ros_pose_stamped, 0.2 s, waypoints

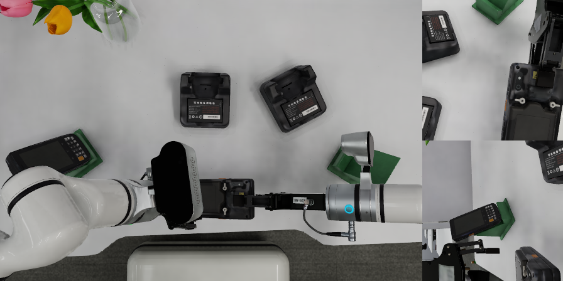R 267 -66 141, 3 91 -42, -1 -42 -91, 33. L 274 29 156, -2 -42 -91, -99 -12 7, 61. Camera 296 -4 878, 10 -1 -99, -3 -100 0
right_pose: {position: {x: 0.2672, y: -0.0655, z: 0.1407}, orientation: {x: -0.842, y: 0.014, z: -0.009, w: 0.540}}
right_gripper: {position: 0.0325}
left_pose: {position: {x: 0.2744, y: 0.0291, z: 0.1557}, orientation: {x: 0.738, y: -0.640, z: 0.133, w: 0.167}}
left_gripper: {position: 0.0608}

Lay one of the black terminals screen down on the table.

right_gripper: {position: 0.0000}
left_pose: {position: {x: 0.2753, y: 0.0240, z: 0.1454}, orientation: {x: 0.682, y: -0.700, z: 0.146, w: 0.154}}
